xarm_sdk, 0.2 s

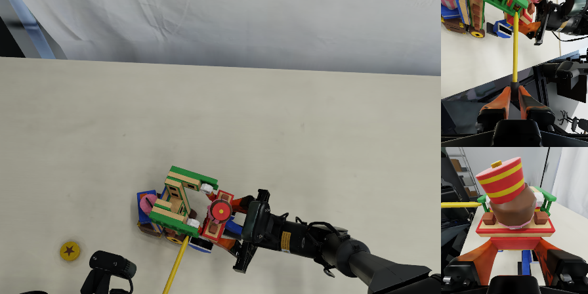R 245 -29 152, 26 90 -36, 96 -28 -1, 67. L 60 75 212, 13 -58 -81, -25 -81 54, 16. Camera -17 -42 989, 46 2 -89, 4 -100 0
right.set_servo_cartesian([245.2, -29.4, 152.0, -179.0, -68.7, 72.8])
right.set_gripper_position(572)
left.set_servo_cartesian([59.5, 75.0, 212.3, 146.4, -14.4, -7.8])
left.set_gripper_position(140)

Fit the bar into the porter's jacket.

right.set_servo_cartesian([248.6, -31.1, 147.2, -179.0, -67.6, 72.1])
right.set_gripper_position(223)
left.set_servo_cartesian([59.5, 75.0, 212.4, 146.4, -14.5, -7.8])
left.set_gripper_position(0)
